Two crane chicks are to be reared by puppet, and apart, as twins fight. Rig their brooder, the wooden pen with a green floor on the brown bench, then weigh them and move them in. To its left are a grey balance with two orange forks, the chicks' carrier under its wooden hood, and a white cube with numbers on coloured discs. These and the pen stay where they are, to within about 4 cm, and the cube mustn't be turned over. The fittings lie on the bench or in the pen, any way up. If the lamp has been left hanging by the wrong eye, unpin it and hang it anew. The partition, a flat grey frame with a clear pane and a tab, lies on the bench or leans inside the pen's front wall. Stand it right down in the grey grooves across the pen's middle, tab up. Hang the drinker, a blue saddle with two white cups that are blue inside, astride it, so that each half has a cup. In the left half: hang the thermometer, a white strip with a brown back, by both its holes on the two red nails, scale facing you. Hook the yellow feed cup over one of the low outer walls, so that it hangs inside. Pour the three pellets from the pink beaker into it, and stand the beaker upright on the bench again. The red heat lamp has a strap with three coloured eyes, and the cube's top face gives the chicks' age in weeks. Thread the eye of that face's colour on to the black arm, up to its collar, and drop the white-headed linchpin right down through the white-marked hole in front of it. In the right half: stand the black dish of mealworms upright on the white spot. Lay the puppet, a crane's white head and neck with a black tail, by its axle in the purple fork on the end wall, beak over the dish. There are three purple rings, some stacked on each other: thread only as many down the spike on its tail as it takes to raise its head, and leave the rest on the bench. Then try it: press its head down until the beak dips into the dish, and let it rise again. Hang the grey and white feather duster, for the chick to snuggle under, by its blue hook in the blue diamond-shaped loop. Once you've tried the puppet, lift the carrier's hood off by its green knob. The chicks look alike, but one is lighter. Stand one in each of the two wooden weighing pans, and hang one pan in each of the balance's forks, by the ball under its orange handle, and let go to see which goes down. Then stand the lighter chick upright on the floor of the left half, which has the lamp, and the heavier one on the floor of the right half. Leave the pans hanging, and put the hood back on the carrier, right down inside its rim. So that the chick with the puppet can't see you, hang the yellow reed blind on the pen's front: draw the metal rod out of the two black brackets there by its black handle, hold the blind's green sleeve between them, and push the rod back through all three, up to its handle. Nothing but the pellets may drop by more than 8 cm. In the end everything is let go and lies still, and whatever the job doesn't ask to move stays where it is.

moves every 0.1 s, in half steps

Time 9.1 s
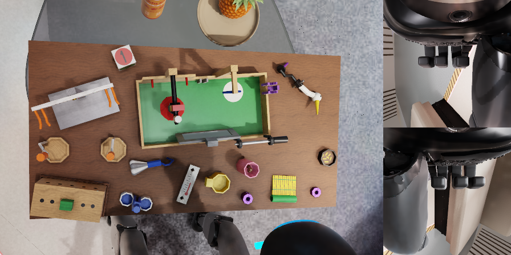C601 R590717056455531416418448525104e589646132 L487712068556551434421558478103e494636135

R513492525508492502500 L489492525508508500500
R529482551516486503500 L478486549516516501500
R530492585526482505500 L476492581524522499500
R527498595528480507500 L479498591524524499500
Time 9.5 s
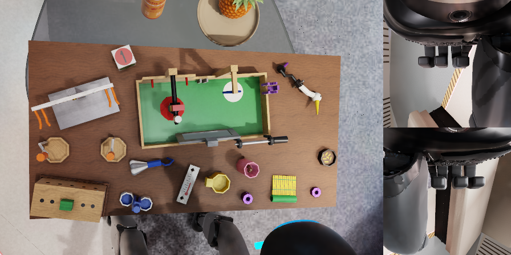C601 R597712062462538416417446514104e595632124 L483708075550557434419558489103e491623128

R529494591528480507500 L472492586524524499500
R530490587526480507500 L470490582524524499500
R530490585526480505500 L470488580526524501500
R534488584526480505500 L466488582526524501500
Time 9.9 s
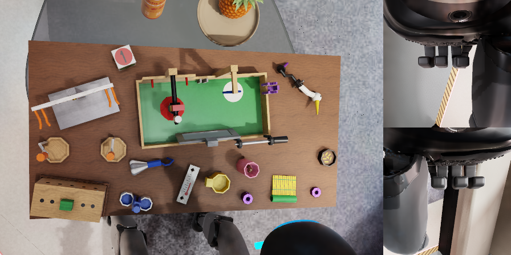C601 R603708074470548418418443496104e600620122 L479705087541565436419558507103e488613126

R536488584528480505500 L466488584526524501500
R536488588528478505500 L466486586526524501500
R533490590528480505500 L468486586526524501500
R533490590528480505500 L470486588526524501500
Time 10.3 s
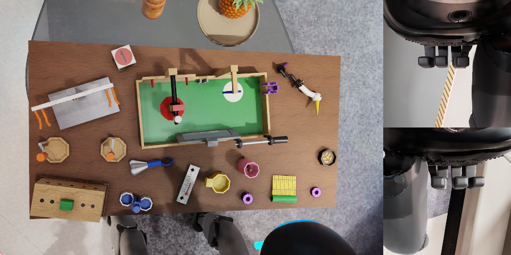C601 R610703086480558421420444479104e603610123 L473701098532573439421555525103e487604126

R533488590530480506500 L473486591528526501500
R533488592530478506500 L475484591528526501500
R529488593530478506500 L477484591528526501500
R527488595530478506500 L479482595528526501500
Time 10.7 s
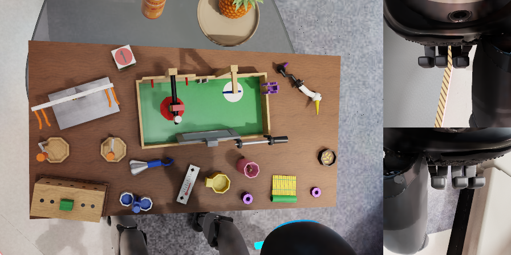C601 R617699098488568428425446462104e606601127 L469697110523581445425550543103e486597127

R525486597532478506500 L481478599530526500500
R521488591530480506500 L483480595528524499500
R517488593530478506500 L487480599530526498500
R515486593530478506500 L489476601530526498500
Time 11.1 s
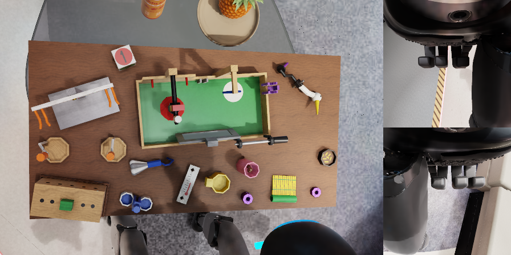C601 R622694110495578437432451446104e607593130 L466692122515587454432543559103e485591129

R513484589530478506500 L493476596528526501500
R509484592530478506500 L495474600528526501500
R507482592530478506500 L497472602530526500500
R505482590530478506500 L499470602530526498500
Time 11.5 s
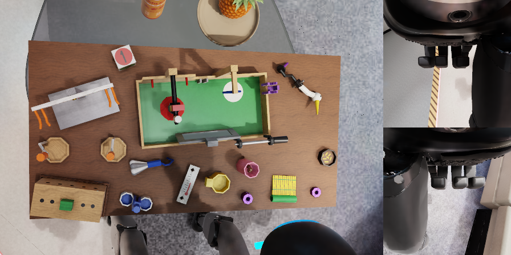C601 R625690122500586448440459431104e607587134 L464686135509593464440534573103e486585131

R501482590530478506500 L501470602530526498500
R499478590532476506500 L501468604530528498500
R498476584530478504500 L501470602530528498500
R496476584530478506500 L503468604530528498500
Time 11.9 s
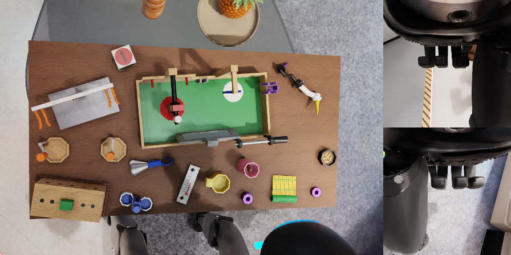C601 R626685134503593462451468419104e606583137 L464680147505597476451523584103e486580133

R500476584528478505500 L505468604530528500500
R500474582528478505500 L505466602530526500500
R500474580528478505500 L507468604528526499493
R500472578528478505500 L511466606528526499493
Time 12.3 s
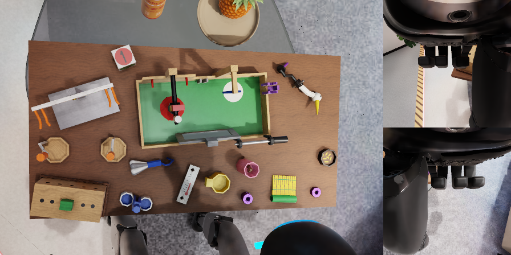C601 R626681145505597476462479410104e606581139 L463675160501599487464512592101e486578135

R500472580528478505500 L513466605530526498500
R500472580528480505500 L517466605530526498495
R500474578528480503500 L521468605528526499495
R498474578528478503500 L523468607528526501500
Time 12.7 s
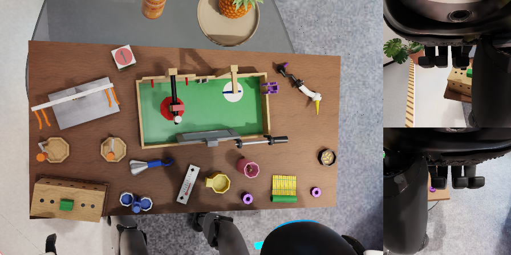C601 R627676156505599490473492404104e606580140 L465671174500600500476500597094e486577136

R497482558520484503500 L520474583524518499500
R495486560520484503491 L522476583524518499495
R491488569524482505491 L529474591524520499495
R490486579528480505500 L531472603526524499500
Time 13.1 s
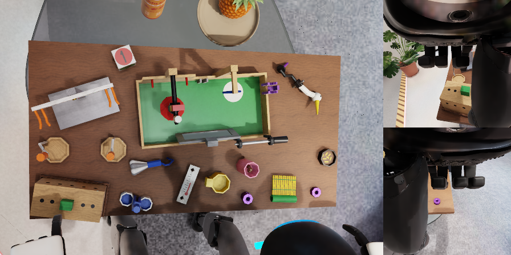C601 R626674164504600501482501402099e607581141 L467668185500600510487490599089e484579137

R491488561522484503500 L524476579520518499500
R489492563522484503496 L526476579520516499494
R486496573524482503500 L530474589524518499493
R482498583526480505500 L539472602526520499500
